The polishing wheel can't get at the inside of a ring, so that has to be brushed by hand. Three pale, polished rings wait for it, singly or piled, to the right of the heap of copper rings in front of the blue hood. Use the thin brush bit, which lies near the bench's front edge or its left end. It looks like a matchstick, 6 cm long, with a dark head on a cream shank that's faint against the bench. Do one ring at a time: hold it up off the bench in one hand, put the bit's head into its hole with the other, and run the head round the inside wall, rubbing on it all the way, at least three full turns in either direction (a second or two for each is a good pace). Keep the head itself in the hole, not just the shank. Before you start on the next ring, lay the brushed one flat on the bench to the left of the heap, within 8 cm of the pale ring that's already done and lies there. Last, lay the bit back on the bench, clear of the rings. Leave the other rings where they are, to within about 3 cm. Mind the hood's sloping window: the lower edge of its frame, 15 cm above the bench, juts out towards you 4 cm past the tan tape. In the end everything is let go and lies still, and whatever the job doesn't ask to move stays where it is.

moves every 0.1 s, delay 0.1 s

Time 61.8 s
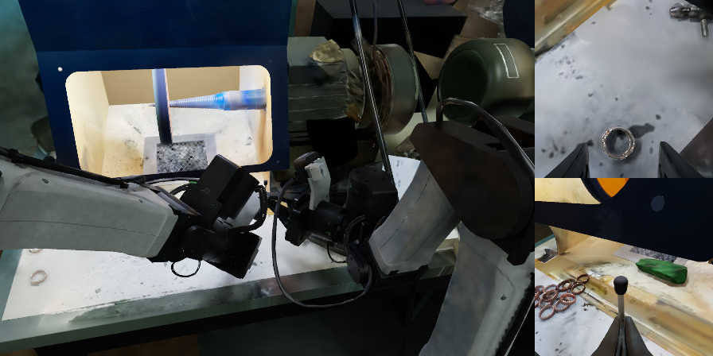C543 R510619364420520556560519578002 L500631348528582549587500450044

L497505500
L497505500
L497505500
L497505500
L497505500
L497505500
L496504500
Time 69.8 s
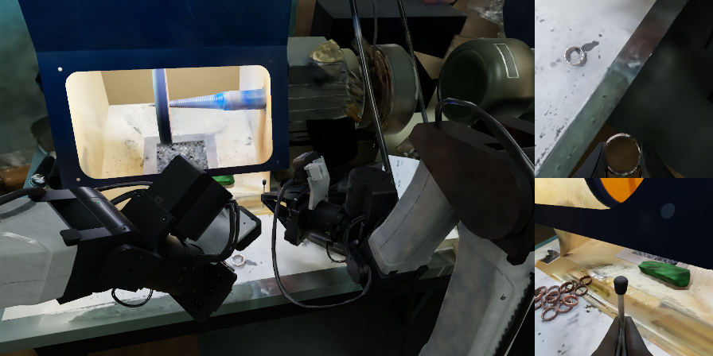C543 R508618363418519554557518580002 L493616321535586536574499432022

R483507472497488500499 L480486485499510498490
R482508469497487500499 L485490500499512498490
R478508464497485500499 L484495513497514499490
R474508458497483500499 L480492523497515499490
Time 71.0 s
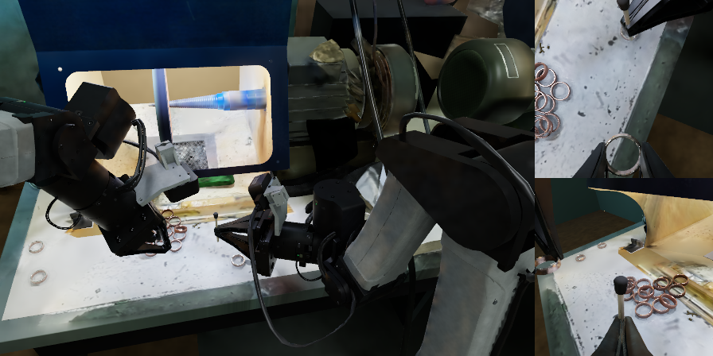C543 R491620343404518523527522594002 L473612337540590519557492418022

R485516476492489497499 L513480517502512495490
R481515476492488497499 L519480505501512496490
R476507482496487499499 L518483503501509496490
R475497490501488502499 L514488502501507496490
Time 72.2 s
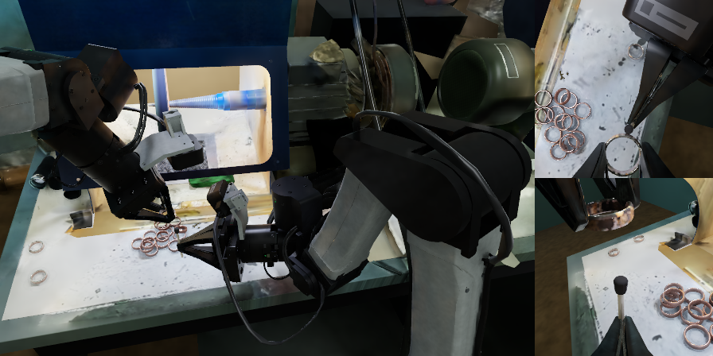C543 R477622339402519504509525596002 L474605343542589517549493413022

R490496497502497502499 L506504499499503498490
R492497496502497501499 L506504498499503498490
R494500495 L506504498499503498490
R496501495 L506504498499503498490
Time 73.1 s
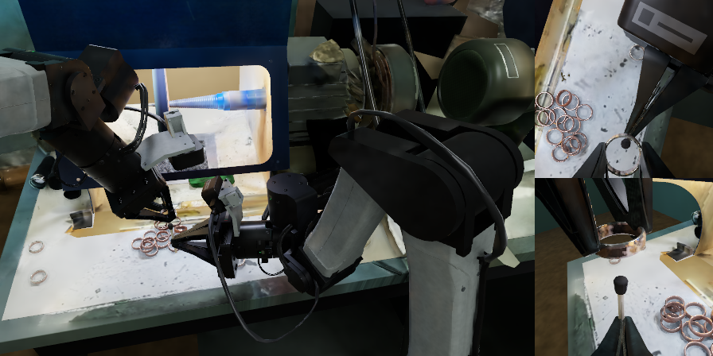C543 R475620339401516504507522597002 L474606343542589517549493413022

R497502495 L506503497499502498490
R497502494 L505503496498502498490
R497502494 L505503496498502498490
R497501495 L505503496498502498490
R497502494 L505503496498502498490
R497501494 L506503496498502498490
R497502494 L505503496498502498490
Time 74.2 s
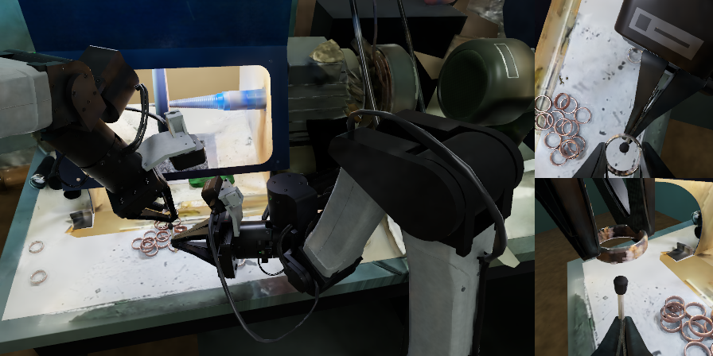C543 R475620339401516504507522597002 L475606343544588516548492413022

R497502495 L503502497
R497502494 L503502497
R497501494 L503502497
R497502494 L503502497
R497502494 L503502497
R497501494 L503502498
R497502495 L502501498
R497502494 L502501499
R497502494 L502501499
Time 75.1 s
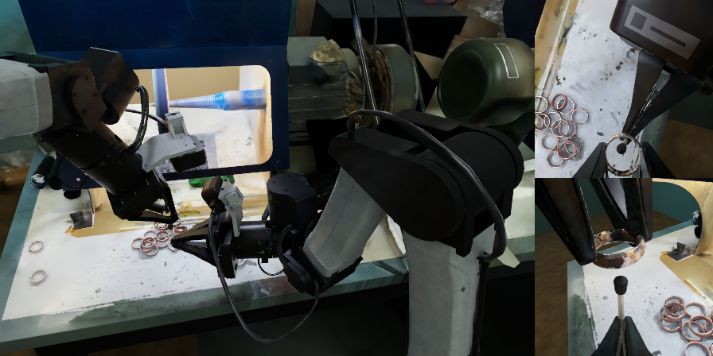C543 R475620339401516504507522597002 L475606343544588516548492413022

R497502494 L502501499
R499497496501497502499
R501492497503497503499
R501488499505498505499
R500485501507499505499
R500489501506500504499
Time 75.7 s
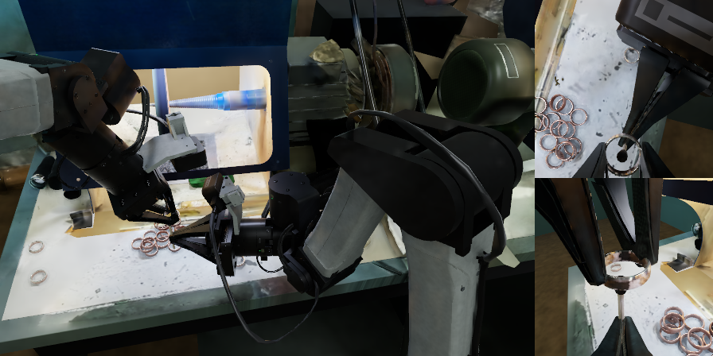C543 R475617340401512503505517598002 L475606343545588515547491412022

R500493502504501502499
R500496502
R501498501
R501498501
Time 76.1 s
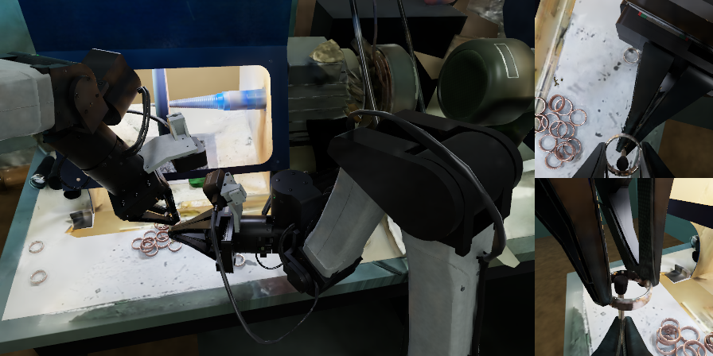C543 R475615340401510504505514599002 L476606343545588515547491412022

R501498501
R501498501
R500498501
R501498501
R501498501
R501498500
R501498500
R501498501
R501498501
R501498500
R501498500
R501498501
R501498501
R501498501
R501498500
R501498501
R501498500
R501498500
R501498500
R501498500
R500498500
R501498501
R502498498501498501499
R503498496500496501499
R496499497501500500499
R489501497501504499499
R492501505501508499499
R497501512501510499499
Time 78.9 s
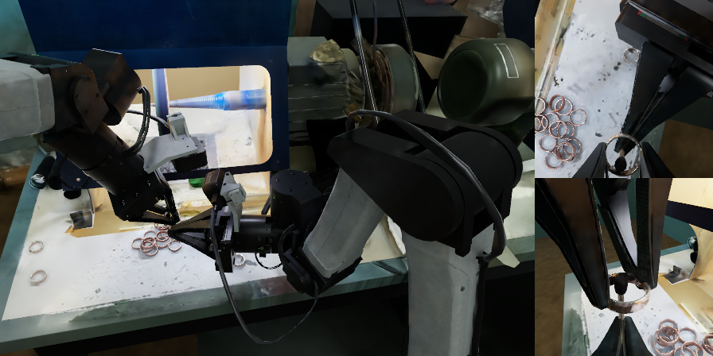C543 R474615340401510506507513599002 L475606343544588515547492412022

R504500511500506500499
R510499510500503500499 L502498498
R512498505500498501499 L502498498
R514498501499495501499 L502499498
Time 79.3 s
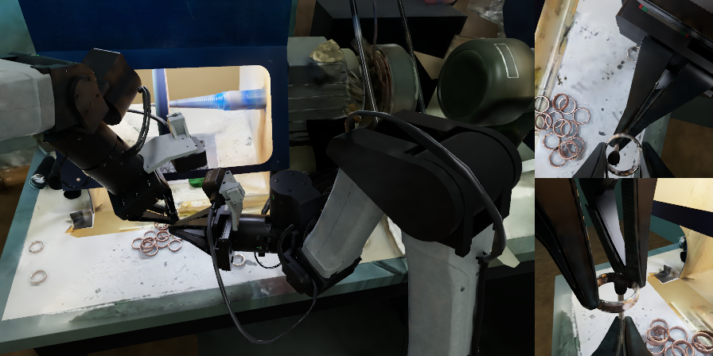C543 R475615342401510509510513599002 L475606343544589516547492412022

R513497496499492502499 L500499498
R512497492499490502499 L499500498
R507497487499489502499 L497501499
R503498482499488501499 L494502500500499503490
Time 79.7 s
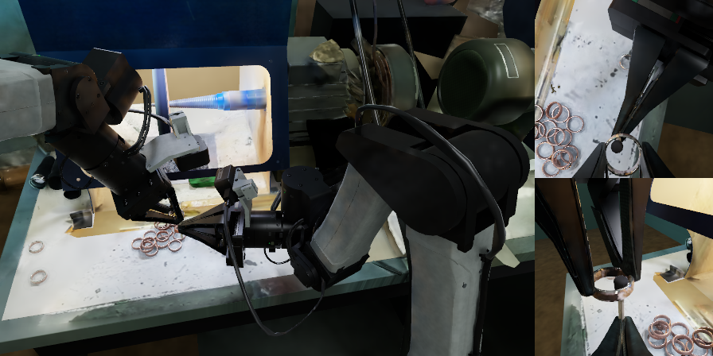C543 R478615342400508502503513599002 L477606343547587515546490412022

R494500483499492500499 L493502501500499504490
R488501485500496500499 L493502501500498504490
R486502492500501499499 L493502501500498504490
R484503496500505498499 L493502501500498504490
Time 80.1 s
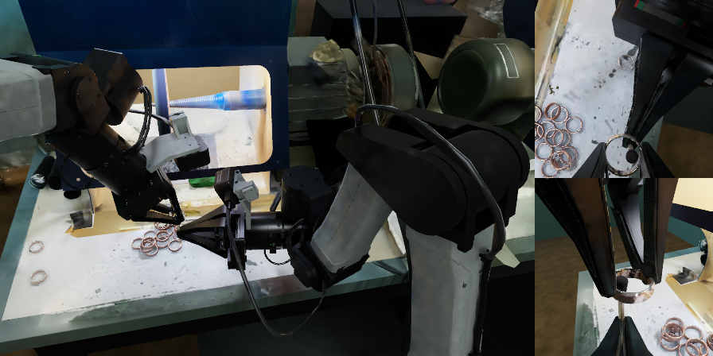C543 R477614339400507497498513599002 L477606342547587514545490412022

R485503501500508498499 L493502502501498503490
R486503503500509498499 L495501502
R492503508500510498499 L497499501
R497503512500510499499 L499497502
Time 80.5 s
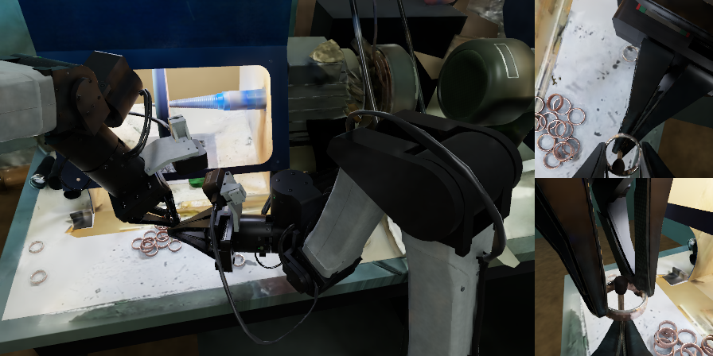C543 R474615340401509506507512599002 L475607342543589515547492412022

R505501512500507499499 L501496501
R511501512499503500499 L502496500
R513500505499499500499 L502496500
R514499501498495501499 L502496500
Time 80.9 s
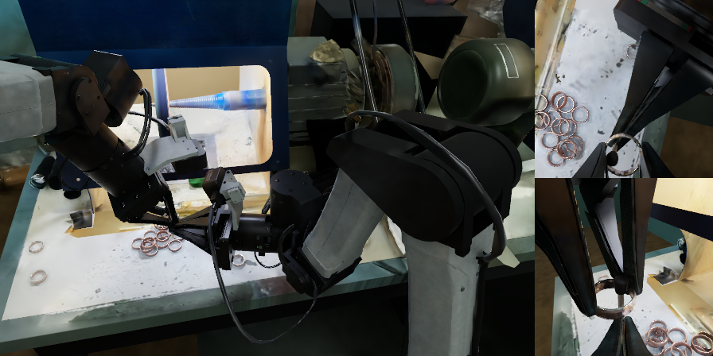C543 R475615342401509509510512599002 L475607343543589516547493412022

R513499495498492501499 L501497499
R512499492498490501499 L499498499
R507499487498489501499 L497499500
R503499482498488501499 L495499501
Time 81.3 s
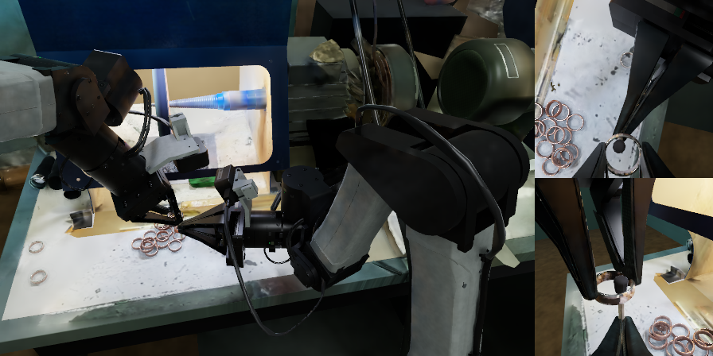C543 R478614342400508502503513599002 L477606342547587515546490412022

R495500484499492500499 L494500501500499503490
R488501486499496499499 L494500501500499503490
R485502492500501499499 L494500502501499503490
R484502497501505499499 L495499503501499503490
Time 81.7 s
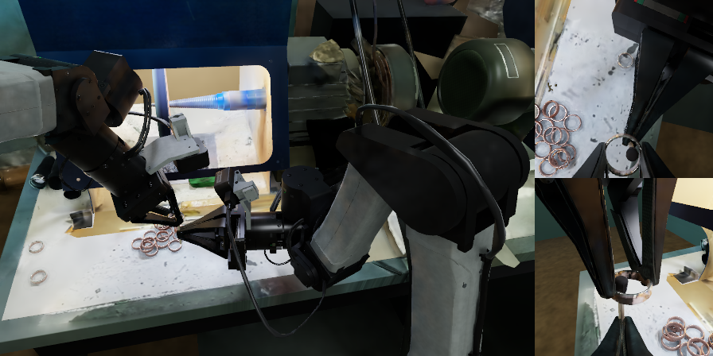C543 R477614339400508497498514599002 L477606342547587514546489412022

R486502503501509499499 L495499503501499503490
R487503505501510498499 L495499504502499502490
R492503509500511498499 L497498504
R497503513500511498499 L499497502
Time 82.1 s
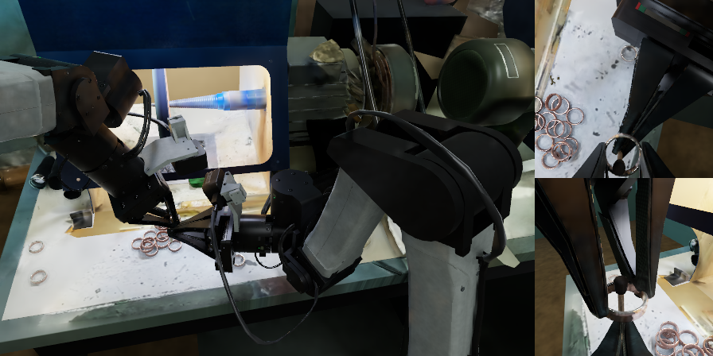C543 R474615340401509505506512599002 L475607342544589514547491412022

R505502513500507499499 L501496502
R511501512499504500499 L502496501
R513500506499499500499 L503496500
R515500502498495501499 L503496500
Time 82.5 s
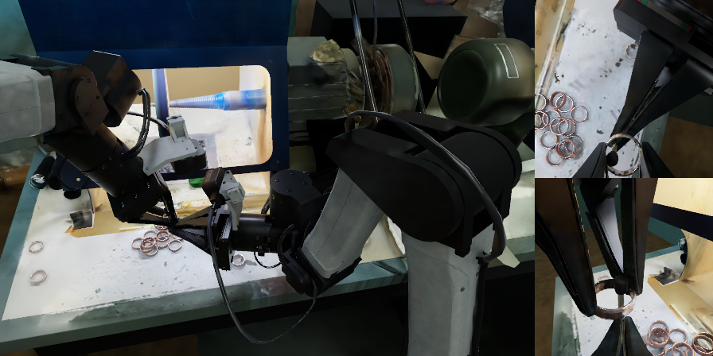C543 R475615342401509509510512599002 L475607343543589515547492412022

R514499496498492501499 L501497500
R513499492498491501499 L500498500
R507499487498490501499 L497499501
R503499483498489501499 L495500501500499503490
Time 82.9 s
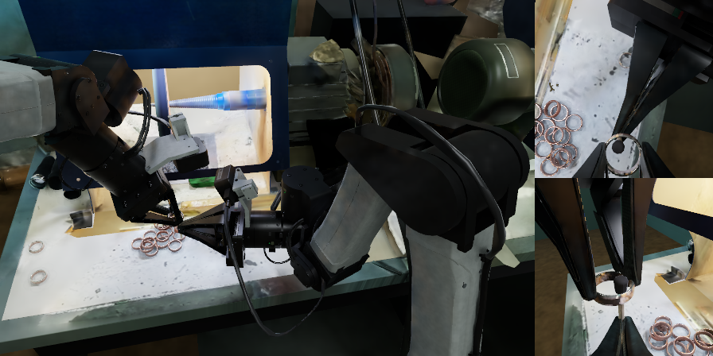C543 R478614341400508502503513599002 L477606342547587514546490412022

R495500484499492500499 L494500502501499503490
R489501486499496499499 L494500502501499503490
R486502492500501499499 L495500503501499503490
R484502496500505499499 L495500502501499503490
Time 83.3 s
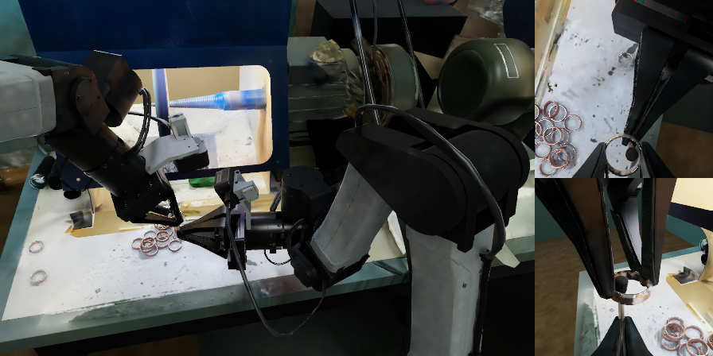C543 R477614339400508497498514599002 L477606342547587514546489412022

R486502502501508498499 L495500503501499503490
R487503505501510498499 L495499503501499503490
R492503509501510498499 L497498503
R497502513500511499499 L499497502
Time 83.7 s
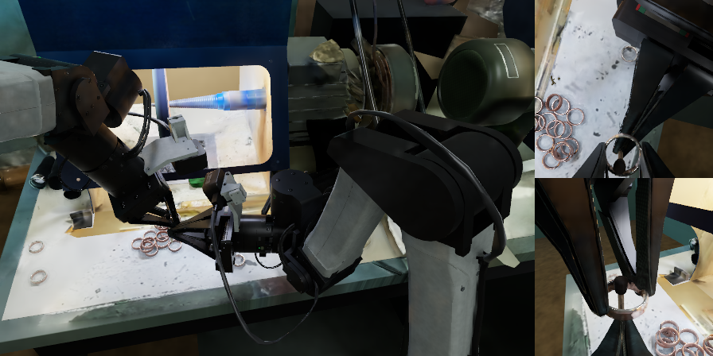C543 R474615340401509505506512599002 L475607342544589514547491412022

R505501513500507499499 L501496502
R511500512499504500499 L502496502
R512500506499499501499 L503496501
R515499503499496501499 L503495501
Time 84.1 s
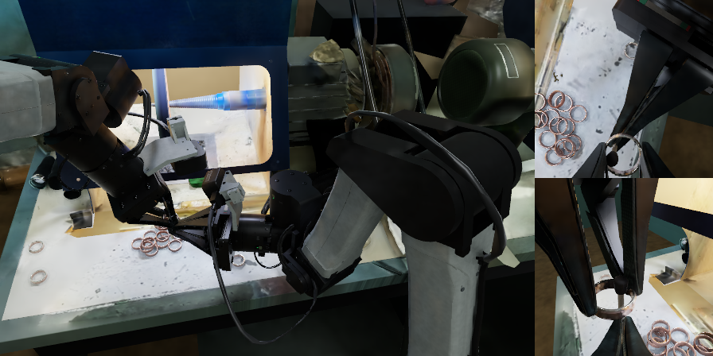C543 R475615342401509508509512599002 L475607342543589515547492412022

R514499497498493501499 L502496501
R513499493498491501499 L500496502
R508499488498490501499 L498497502
R503499483498489501499 L495498503502499502490
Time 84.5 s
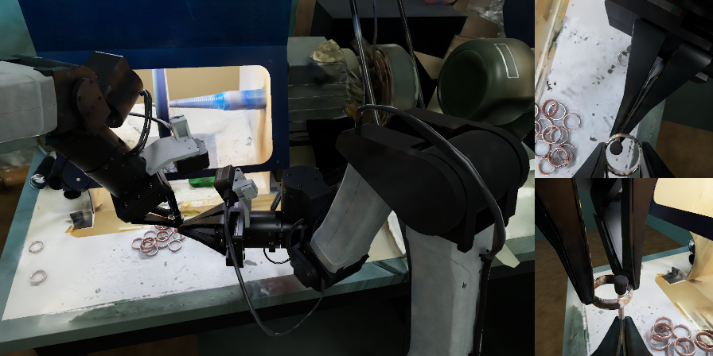C543 R478614341400508501502513599002 L477607342547587513546489412022

R495501484498493500499 L494498504502498503490
R489502486499497499499 L494499504502498503490
R486503492500502499499 L494499504502498503490
R484503497500505498499 L494499503501498503490
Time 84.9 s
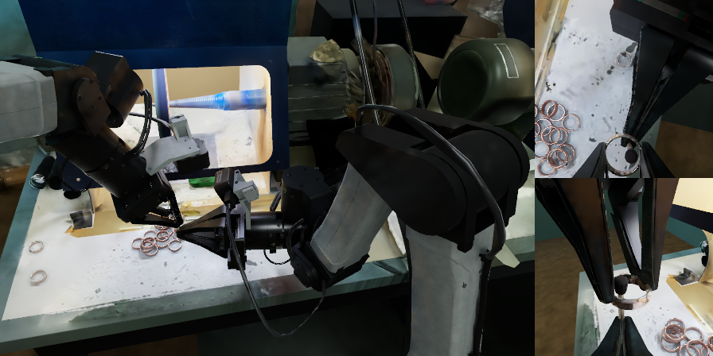C543 R477614339400507497498513599002 L477606342547587513546489412022

R487504503500508498499 L495498504502498503490
R487504504500510498499 L495498504
R492503509500510498499 L497497503
R497503513500511498499 L499496502
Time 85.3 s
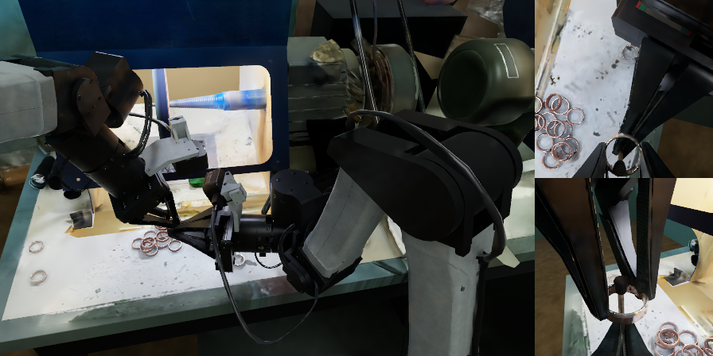C543 R474615340401509505506512599002 L476607342543589514547491412022

R505502512499507499499 L501495501
R511501512499504500499 L502495501
R511500503499498500499 L502495501
R512500498498494501499 L502495500
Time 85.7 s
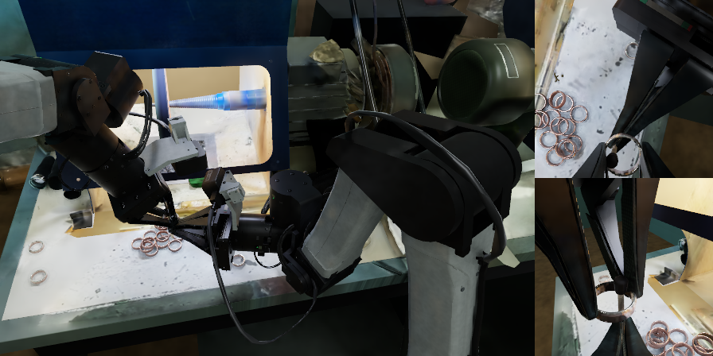C543 R475615342401509509510512599002 L475607343543589515547492412022

R505500492498493501499 L501496500
R499501489498494500499 L500496500
R496501489499495500499 L499497501
R495501488499495500499 L498497501
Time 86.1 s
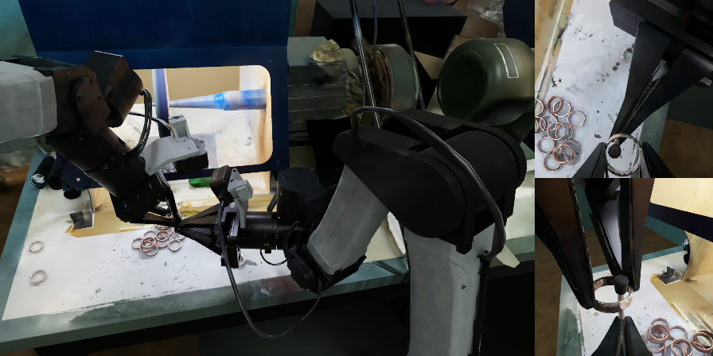C543 R476615342401508505507512599002 L476607342545588515546491412022

R496501490499496500499 L498497501
R498501493499497500499 L498497501
R499501497499499500499 L498497501
R501501500499500499499 L498497501
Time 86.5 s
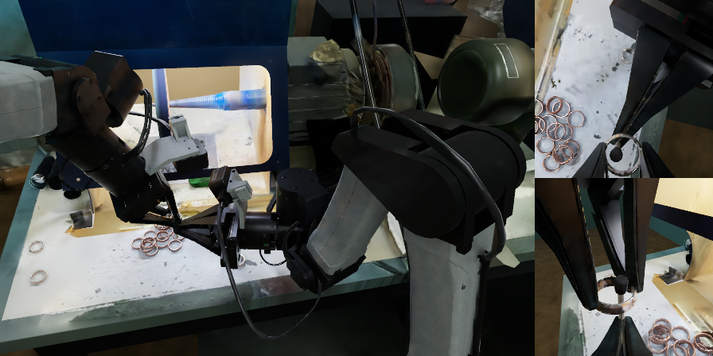C543 R476615342400508505506512599002 L476607342545588515546491412022

L498497501
L498497501
R499499497 L498497501
R499499497 L498497501
R499499498 L498497501
R499499498 L498497501
